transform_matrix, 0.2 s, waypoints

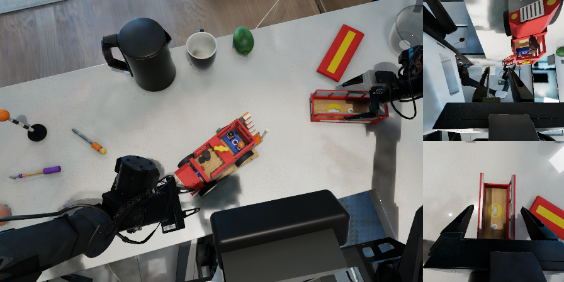R 416 -386 73, 16 69 -71, 97 -22 1, 96. L 215 84 183, 5 -68 -74, 100 7 1, 35. Camera 169 52 816, 26 -5 -96, -18 -98 0
right matrix: 0.154 0.975 0.162 0.416 0.693 -0.223 0.685 -0.386 0.704 0.006 -0.710 0.073; gripper: 0.096
left matrix: -0.044 0.998 0.050 0.215 0.734 0.066 -0.676 0.084 -0.677 0.007 -0.736 0.183; gripper: 0.035

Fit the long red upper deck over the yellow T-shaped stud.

right matrix: 0.150 0.977 0.149 0.417 0.691 -0.212 0.691 -0.370 0.707 -0.001 -0.707 0.060
left matrix: -0.044 0.998 0.050 0.215 0.734 0.066 -0.676 0.083 -0.677 0.007 -0.736 0.183; gripper: 0.036
